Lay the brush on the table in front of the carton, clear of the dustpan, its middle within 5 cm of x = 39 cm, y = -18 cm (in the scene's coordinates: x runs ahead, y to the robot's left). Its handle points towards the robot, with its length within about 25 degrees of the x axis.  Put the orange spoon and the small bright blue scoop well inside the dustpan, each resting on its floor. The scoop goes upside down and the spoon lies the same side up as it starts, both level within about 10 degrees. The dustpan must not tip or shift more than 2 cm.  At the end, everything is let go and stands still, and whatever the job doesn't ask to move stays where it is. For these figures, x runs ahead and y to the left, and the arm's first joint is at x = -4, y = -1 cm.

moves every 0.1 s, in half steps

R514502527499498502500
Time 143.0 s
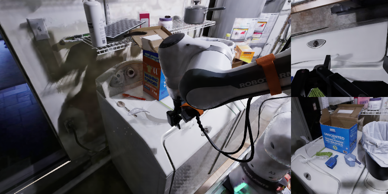C536 R545608355533594510415534459089e622505292

R527504553495496503500
R535504578493494506500
R542504594494492508500
R545504600494490508500
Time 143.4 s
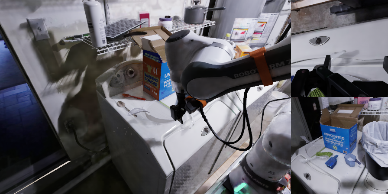C536 R549609364530595507415530457089e622504293

R544504596496488507500
R542506596496488507500
R542506596496488507500
R542506594495488505500
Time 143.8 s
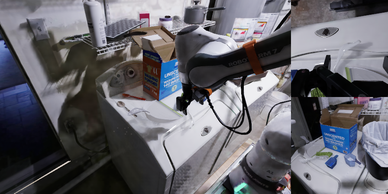C536 R556609377526596505416526452089e620503295

R542508596493488506500
R540508597493488506500
R538506597493490506500
R537502600493490506500
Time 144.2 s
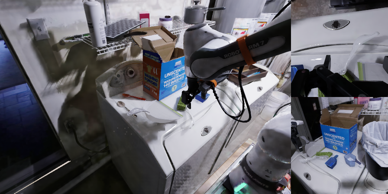C536 R563611389523597502417521448089e618501300

R538500604493490506500
R536500604493488506500
R537500606493488506500
R539502608493488506500
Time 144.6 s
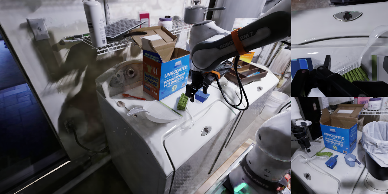C536 R569612402519598499418515444089e614499307

R538502606495490503500
R539502608495490503500
R539504610495488503500
R539504608495488503500
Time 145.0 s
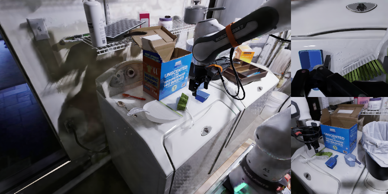C536 R574612414516599496420511441089e611498317

R542504611493488506500
R542504611493490506500
R541504609493490506500
R535512602493490506500
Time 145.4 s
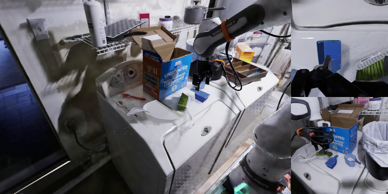C536 R581613427514599494422507437089e608498327

R527516592493490506500
R519520580494492508500
R511516565496494507500
R506520552498496507500
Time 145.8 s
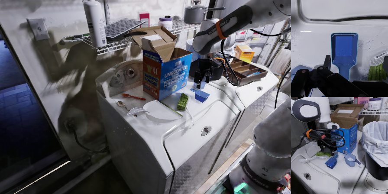C536 R585616436512599491424504435089e605499337

R503520543499496504500
R501520535499496504500
R500518531499496504500
R499516529500496506500
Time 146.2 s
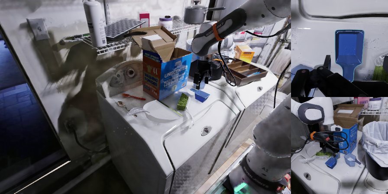C536 R586620439512599490425502434089e604500341

R501514529500498506500
R501514529502498506500
R501512529
R500508525
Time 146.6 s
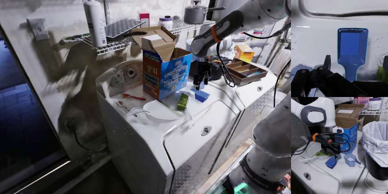C536 R586622441512599489425502433089e603501344

R499502521
R499498519
R499496519
R498496517
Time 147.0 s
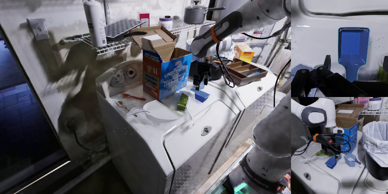C536 R586623441511599489425501433089e603501344

R498496517
R500498515
R501498510
R500500506
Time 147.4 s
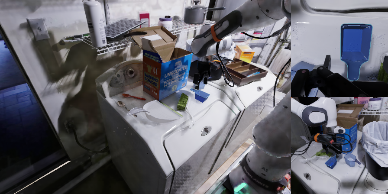C536 R586622443510599490426501433089e603501345

hold
hold
hold
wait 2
R500524494495500495493
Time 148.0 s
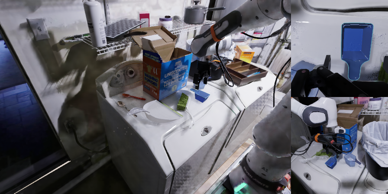C536 R586623443510599490426501433089e603501345

R500542492490500492493
R499552490489500490495
R500554492489500490500
R501546496492500492500
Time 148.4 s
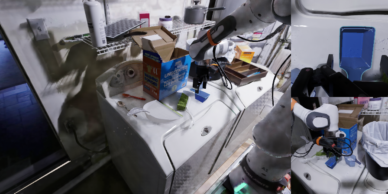C536 R586630441512598485426499433081e601503350

R501536498495500491500
R500526500498500492500
R500520500500500494500
R502518499500500494500
